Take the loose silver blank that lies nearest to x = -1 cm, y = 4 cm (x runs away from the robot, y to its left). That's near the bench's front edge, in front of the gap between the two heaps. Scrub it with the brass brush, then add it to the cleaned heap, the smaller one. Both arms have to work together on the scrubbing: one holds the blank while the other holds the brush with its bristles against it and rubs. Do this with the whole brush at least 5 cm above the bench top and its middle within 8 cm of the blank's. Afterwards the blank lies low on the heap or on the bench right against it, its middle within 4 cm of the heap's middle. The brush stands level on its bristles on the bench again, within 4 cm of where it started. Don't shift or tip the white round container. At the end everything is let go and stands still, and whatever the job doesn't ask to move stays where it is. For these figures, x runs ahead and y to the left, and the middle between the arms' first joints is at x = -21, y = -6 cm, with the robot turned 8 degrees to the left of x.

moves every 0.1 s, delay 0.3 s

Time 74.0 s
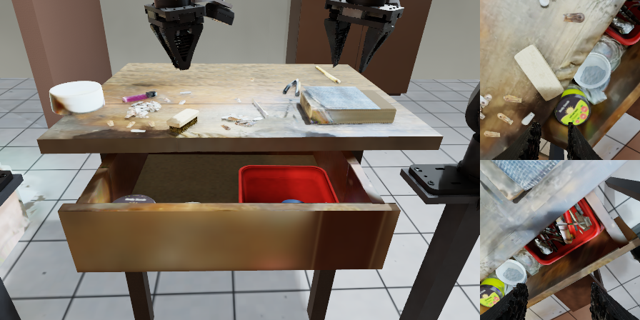C530 R545534392494600505578508438046 L475538398507600504553500415021

L496492498
L497498499
L498502499
L499502500
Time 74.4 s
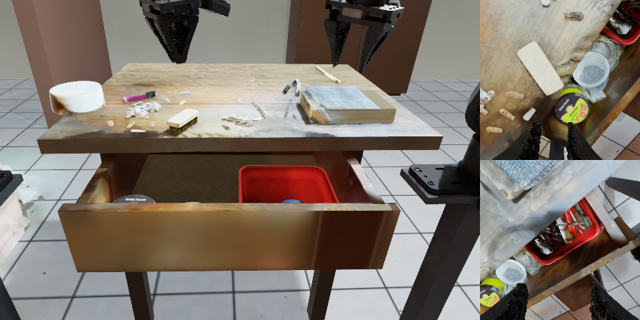C530 R545534392494600505578508438046 L474534397510599506553500415021

hold
hold
hold
hold
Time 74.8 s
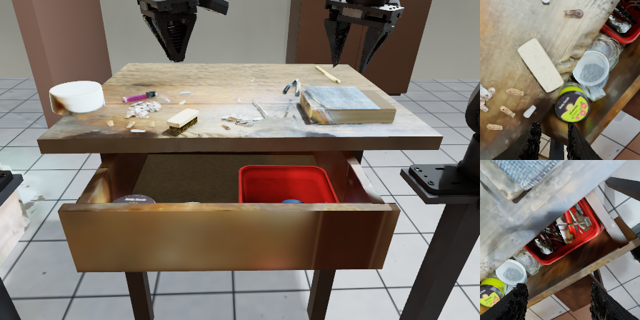C530 R545534392494600505578508438046 L473534396509599506553500415021

hold
hold
hold
hold
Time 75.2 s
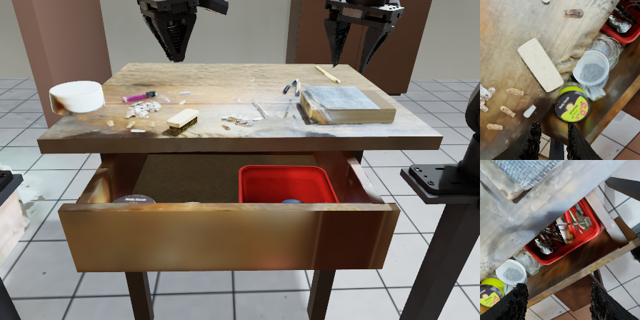C530 R545534392494600505578508438046 L473534396509599506553500415021

hold
hold
hold
hold
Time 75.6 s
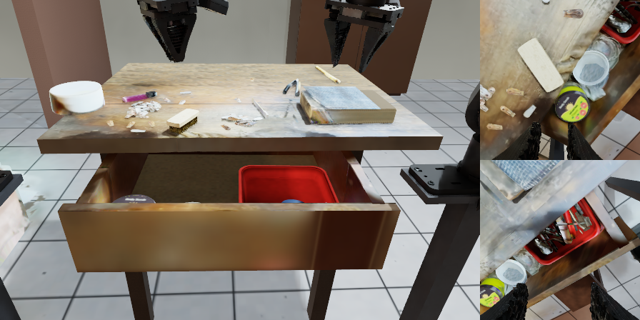C530 R545534392494600505578508438046 L473534396509599506553500415021

hold
hold
hold
hold
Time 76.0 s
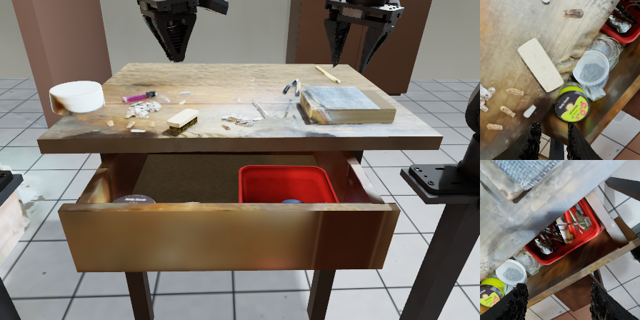C530 R545534392494600505578508438046 L473534396509599506553500415021

done
